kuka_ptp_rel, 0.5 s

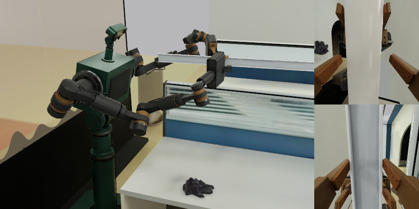R joints -23 118 114 -66 57 81 25, 665 41 528, 25 95 17, -1 18 -98, 46. L joints -35 64 -1 -85 -131 26 -67, 604 49 532, 33 -92 -19, 2 -20 98, 72. Base. Camera 950 -1670 939, -32 88 -34, 94 35 0

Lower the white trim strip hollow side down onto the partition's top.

R: PTP_REL {A1 0.00, A2 0.00, A3 0.00, A4 0.00, A5 0.00, A6 0.00, A7 -0.14}
R: GRIP(0.3)
L: PTP_REL {A1 -0.12, A2 0.42, A3 0.31, A4 0.07, A5 0.13, A6 -0.42, A7 -0.27}
L: GRIP(65.7)
